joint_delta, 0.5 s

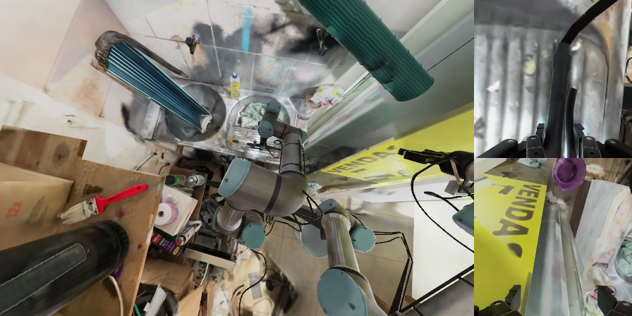R joints 46 -126 111 -95 -71 -40, 375 -311 408, 46 0 -89, 1 100 1, 88. L joints 69 -60 103 -105 -95 -104, 476 187 -10, -46 8 -88, -88 7 47, 37. Camera 249 330 975, 15 1 -99, 3 -100 -1

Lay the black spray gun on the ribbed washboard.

L499503506492500500463
